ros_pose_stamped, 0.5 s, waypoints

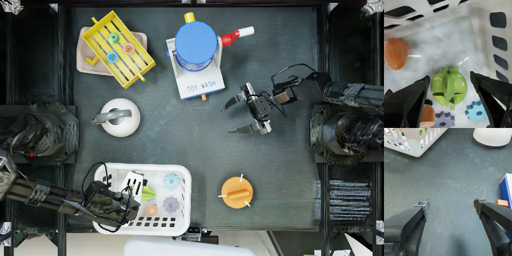R 38 -98 76, -38 83 -41, 91 42 0, 58. L -179 181 32, 6 4 -100, 95 -30 5, 56. Camera 8 16 870, 1 -1 -100, 0 -100 1
right_pose: {position: {x: 0.0385, y: -0.0983, z: 0.0760}, orientation: {x: -0.453, y: -0.706, z: -0.295, w: 0.458}}
right_gripper: {position: 0.0579}
left_pose: {position: {x: -0.1785, y: 0.1810, z: 0.0317}, orientation: {x: 0.806, y: 0.591, z: 0.035, w: 0.004}}
left_gripper: {position: 0.0561}

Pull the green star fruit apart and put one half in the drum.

right_pose: {position: {x: 0.0384, y: -0.0985, z: 0.0758}, orientation: {x: -0.453, y: -0.706, z: -0.295, w: 0.458}}
right_gripper: {position: 0.0589}
left_pose: {position: {x: -0.1809, y: 0.1820, z: 0.0335}, orientation: {x: 0.807, y: 0.589, z: 0.035, w: 0.005}}
left_gripper: {position: 0.0142}
